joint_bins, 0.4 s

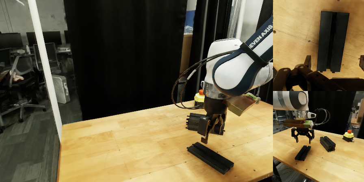R joints 13 -11 -17 -156 -4 145 -7, 392 -17 86, -1 1 -100, -11 99 2, 84. Camera 88 495 480, 79 -51 -35, -55 -83 -3

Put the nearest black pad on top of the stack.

129 135 128 126 129 136 133 255
